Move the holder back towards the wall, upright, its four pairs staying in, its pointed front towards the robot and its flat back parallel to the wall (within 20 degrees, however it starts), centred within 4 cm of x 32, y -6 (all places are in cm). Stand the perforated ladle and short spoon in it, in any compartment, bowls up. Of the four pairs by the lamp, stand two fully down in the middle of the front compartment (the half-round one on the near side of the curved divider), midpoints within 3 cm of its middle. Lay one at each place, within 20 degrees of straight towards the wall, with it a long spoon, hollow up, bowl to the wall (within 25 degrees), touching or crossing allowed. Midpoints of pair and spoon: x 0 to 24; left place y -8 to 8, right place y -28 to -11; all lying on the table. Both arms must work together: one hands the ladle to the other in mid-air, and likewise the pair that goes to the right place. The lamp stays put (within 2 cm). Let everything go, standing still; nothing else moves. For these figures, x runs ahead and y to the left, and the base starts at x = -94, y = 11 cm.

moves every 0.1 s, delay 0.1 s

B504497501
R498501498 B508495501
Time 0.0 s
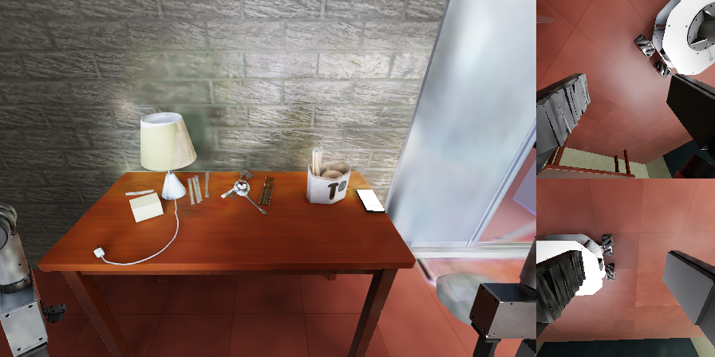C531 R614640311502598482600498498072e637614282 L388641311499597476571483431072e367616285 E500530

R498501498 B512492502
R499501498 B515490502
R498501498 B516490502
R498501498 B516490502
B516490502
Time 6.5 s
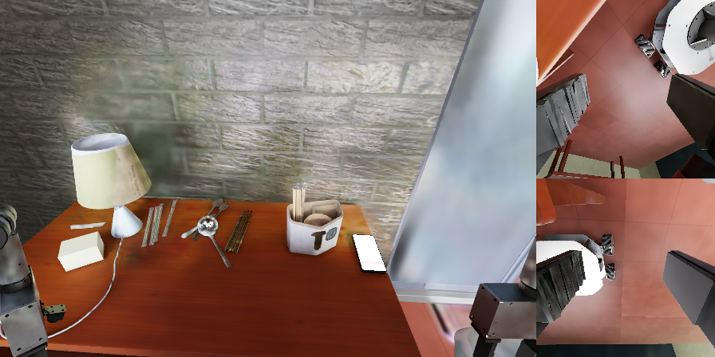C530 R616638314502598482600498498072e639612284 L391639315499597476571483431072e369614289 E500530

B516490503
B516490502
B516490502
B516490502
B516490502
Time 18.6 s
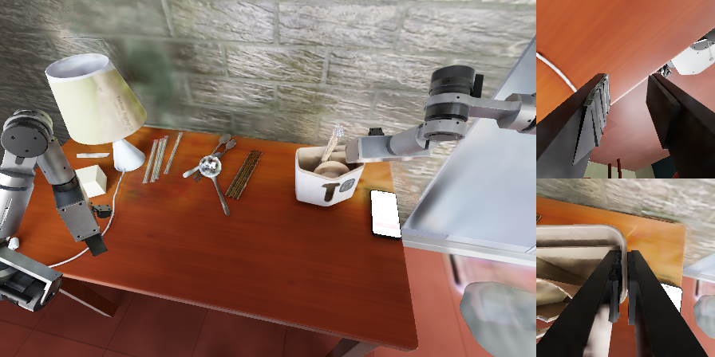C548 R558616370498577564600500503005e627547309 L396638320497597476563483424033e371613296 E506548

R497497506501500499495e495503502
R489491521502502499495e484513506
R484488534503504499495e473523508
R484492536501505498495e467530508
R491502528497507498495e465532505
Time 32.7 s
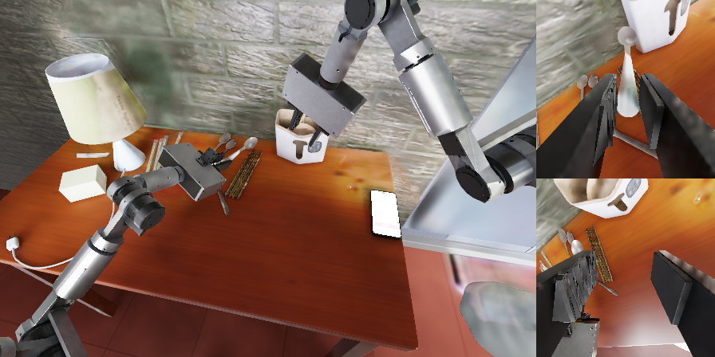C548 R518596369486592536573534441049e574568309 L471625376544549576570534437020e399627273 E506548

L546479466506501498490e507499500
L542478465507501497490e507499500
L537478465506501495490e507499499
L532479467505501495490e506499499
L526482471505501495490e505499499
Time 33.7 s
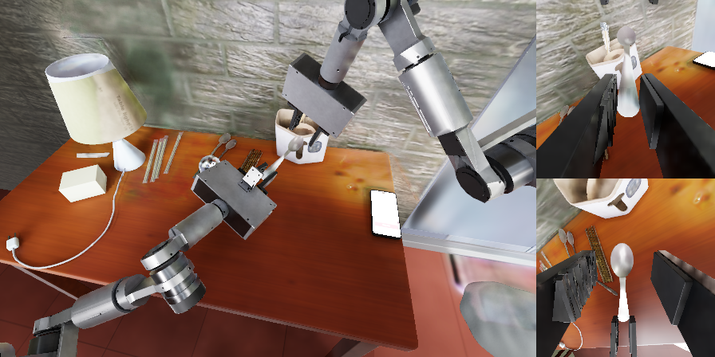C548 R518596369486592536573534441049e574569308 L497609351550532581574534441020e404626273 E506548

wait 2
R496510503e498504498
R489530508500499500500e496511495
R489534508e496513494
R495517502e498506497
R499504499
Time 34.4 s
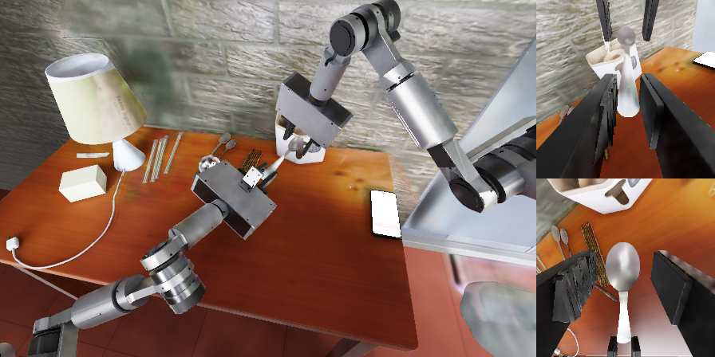C548 R515606371486593535574533442049e573572307 L497609351550532581574534441020e404626273 E506548

hold
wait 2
R500500500500499500495
R500500500500499500495
R500500500500500500491
R500500500500500500495
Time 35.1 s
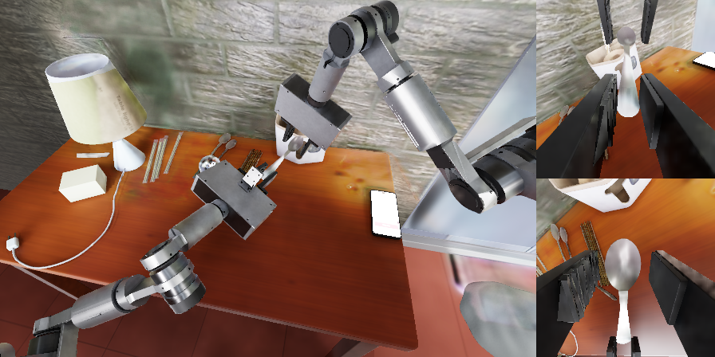C548 R514606371485593535574534442040e573572307 L497609351550532581574534441020e404626273 E506548

R500500500500500500491
R500500500500500500495
R500500500500500500491
R500500500500500500495
R500500500500500500491
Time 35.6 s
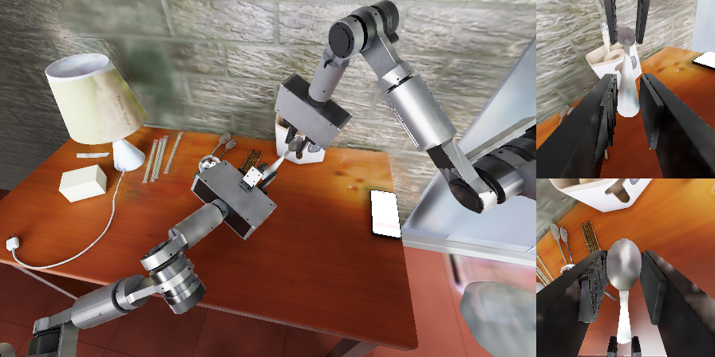C548 R514606371485593535574534442029e573572307 L497609351550532581573534441020e404626273 E506548

R500500500500500500495
R500500500500500500491
R500500500500500500495
R500500500500500500495
R500500500500500500495
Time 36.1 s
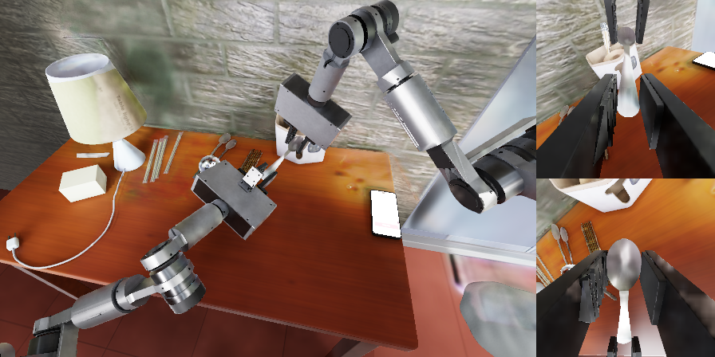C548 R514606371485593535574534442029e573572307 L497609351550532581574534441020e404626273 E506548

R499500500500500500505
hold
hold
L500499500500500500514
L500500500500500500509
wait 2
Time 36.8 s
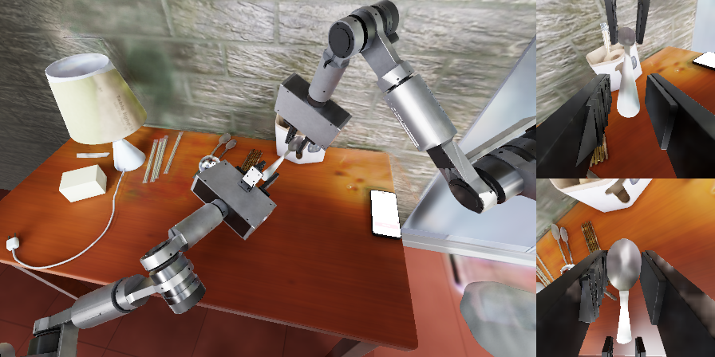C548 R514606371485593535574534442029e573572307 L497609351550532581574534441029e404626273 E506548

hold
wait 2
L500495496
L498491492
L498489491e497497514
L498490492e496496520
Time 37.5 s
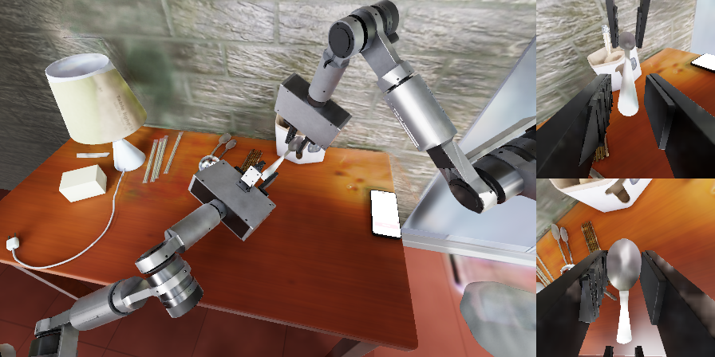C548 R514606371485593535574534442029e573572307 L497606348550532581574533441029e405626273 E506548

L500491495
L500497498
hold
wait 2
R505500507503500498500e502500501
R517499525511502494500e509501503
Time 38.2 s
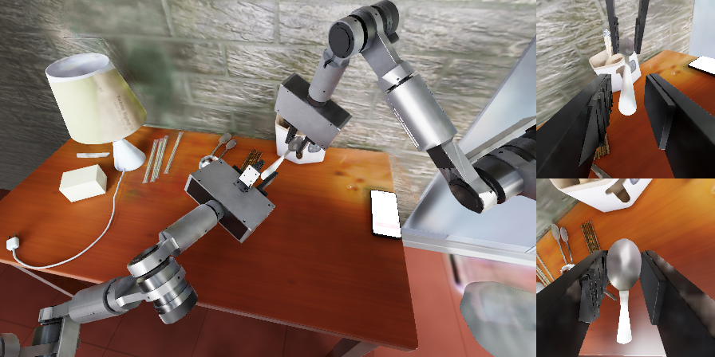C548 R515606372486592536575534443029e575572307 L496604347550532581574534442029e404625277 E506548

R530496544521503488500e517502504
R540488558529502483500e524501506
R544478562534499480500e530501506
R541468558537494477500e535501506
R530463548536490475500e537500505
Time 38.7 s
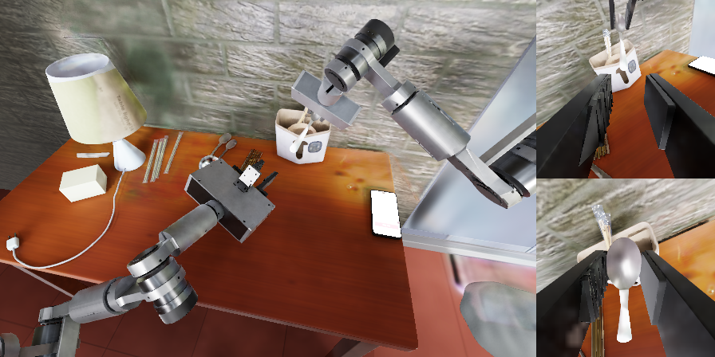C548 R536593405511550586589532469029e589572309 L496604347550532581574534442029e404625277 E506548

R516465534532487475500e535498503
R505472519528485476500e534497502
R497482508522485479500e530497501
R494492501515487484500e523497500
R496498499508492490500e514498500
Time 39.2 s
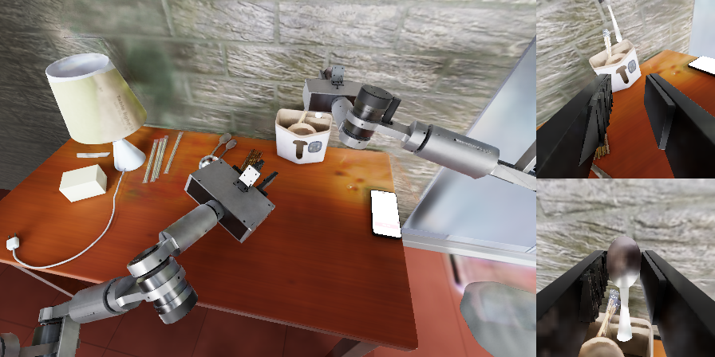C548 R536582412498508600600504501029e602571310 L496604347550532581574534442029e404625277 E506548

R500500499502498496500e505499500
hold
hold
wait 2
R500517502e497509497
R499550504e491526491
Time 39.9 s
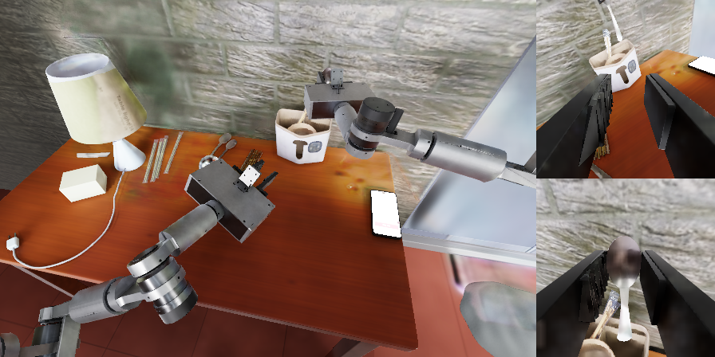C548 R537587413497506600600500503029e604574309 L496604347550532581574534442029e404625277 E506548

R500558502e489529489
R499530499e495514494
R499505499
hold
hold
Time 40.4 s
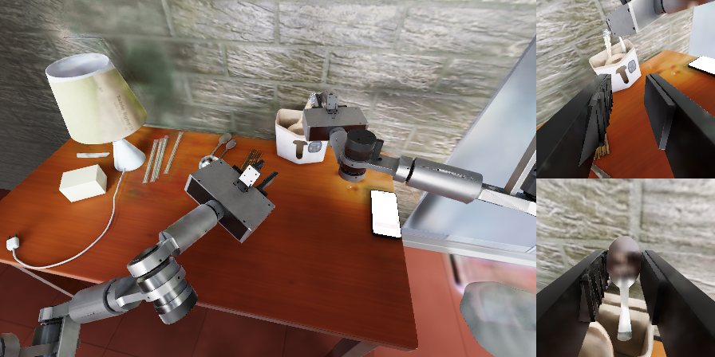C548 R537599413497507600600500503029e601581306 L496604347550532581574534442029e404625277 E506548

hold
R500517502e495508496
R500550504e484524488
R499558501e482526486
R500531498e491512493
R499505499
hold
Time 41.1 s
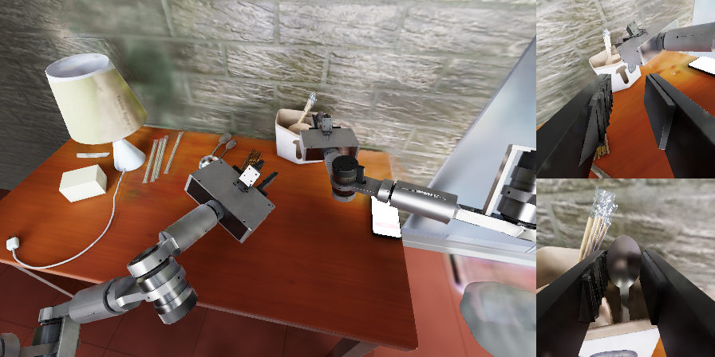C548 R536616414497507600600500503029e596588303 L496604347550532581574534442029e404625277 E506548

hold
hold
R500500500500500500514
R500500500500500500509
hold
hold
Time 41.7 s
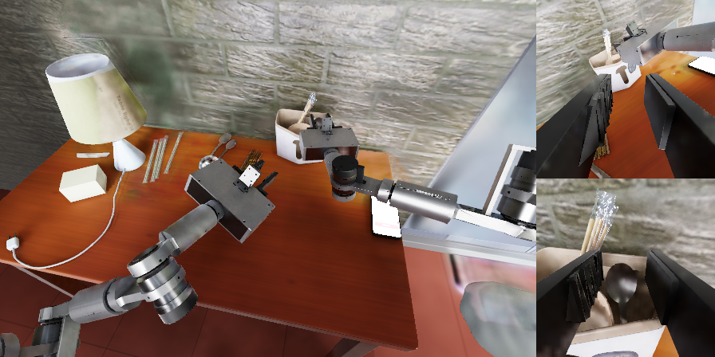C548 R536616414497507600600500503038e596587303 L496604347550532581574534442029e404625277 E506548

hold
hold
hold
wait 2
R500500492e506502499
R500499474e515506497
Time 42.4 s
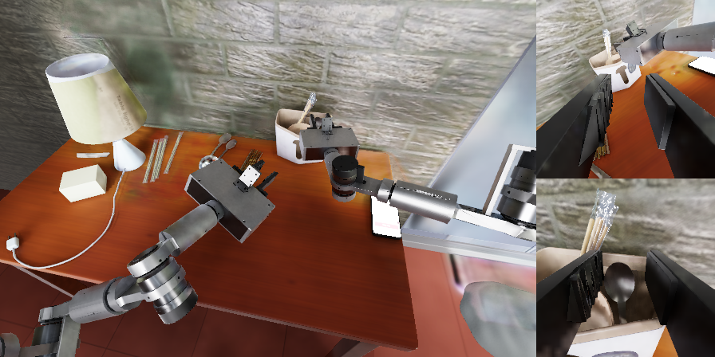C548 R535615412497506600600500503038e597588303 L496604347550532581574534442029e404625277 E506548

R502499460e522508495
R502501466e518506496
R501502486e508502498
R501501498
hold
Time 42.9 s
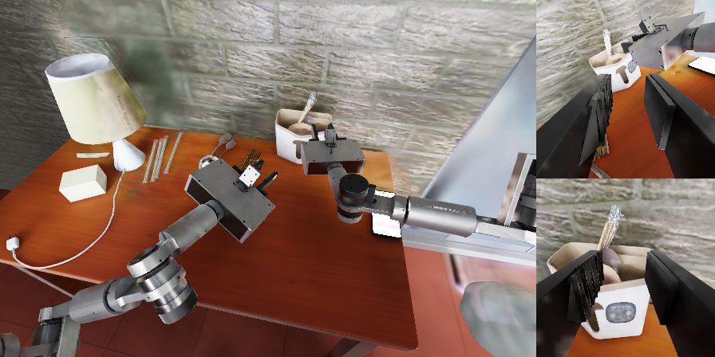C548 R536615400496507600600500504038e603590301 L496604347550532581574534442029e404625277 E506548

hold
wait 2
L499504502498499500500e500500502
L496515509493496499500e502498506
L492528517487491498500e504497513
L486539524482487498500e507494519
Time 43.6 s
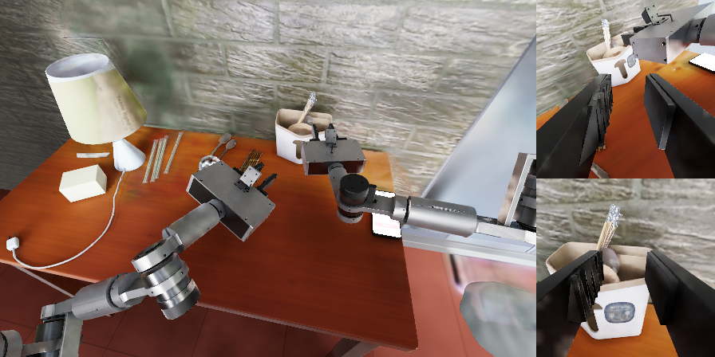C548 R536615400496507600600500504038e603590301 L494614352543543579580523445029e406623282 E506548

L480546527478483497500e508492523
L474549527475478496500e510490526
L469547524474475496500e511488528
L466542517474472496500e512486528
L466536510474470497500e513484528
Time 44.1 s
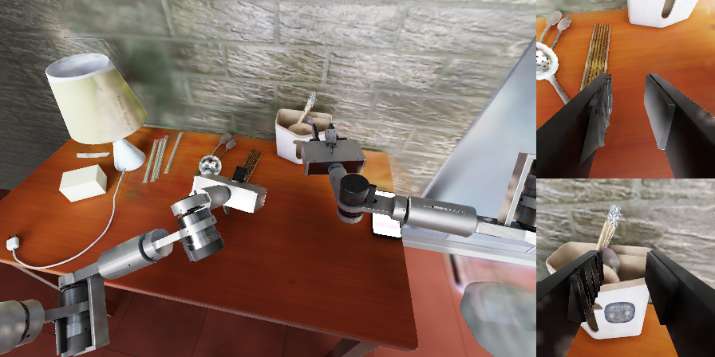C548 R536615400496507600600500504038e603590301 L477641363512578561599497484029e411617294 E506548

L468528503476471497500e512483527
L472519497478473498500e510484524
L476512492480475499500e510484521
L483505491484480499500e508486517
L489501493489486500500e506490512
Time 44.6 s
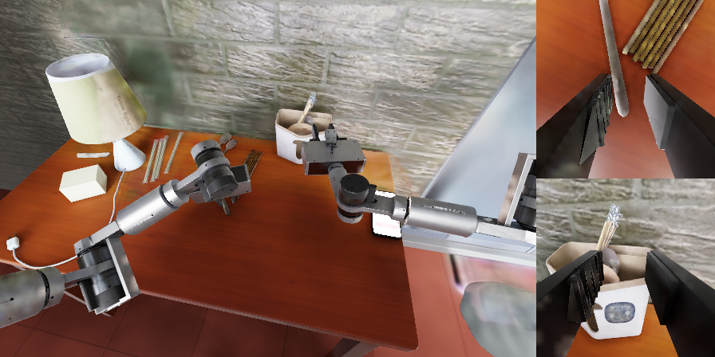C548 R536615400496507600600500504038e603590301 L464649360493595530596498529029e416611304 E506548

L494500496494492500500e504494507
L498500499498497500500e501498503
hold
hold
hold
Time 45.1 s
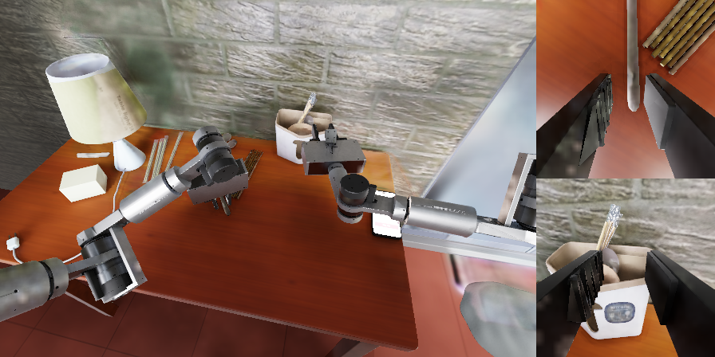C548 R536615400497507600600501503038e600589302 L463649359491597524593500537029e417609307 E506548

hold
R498495500499501503500e496499501
R493482499497506510500e486497502
R487470496494512518500e471494504
R478464488490514524500e460489505
R470465477485514526500e454485503
R462469466481511526500e451483501
